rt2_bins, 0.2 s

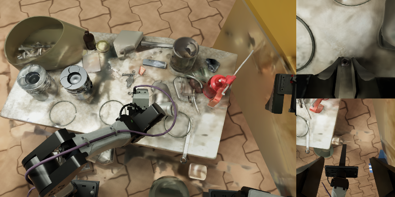R 274 -344 305, 44 3 -90, 2 -100 -3, 87. L 289 75 18, 62 4 -78, 5 -100 -1, 18. Camera 45 36 888, 36 1 -93, 7 -100 2

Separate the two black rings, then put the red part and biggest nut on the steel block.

0 128 128 128 128 128 128 0 128 127 129 127 126 128 255
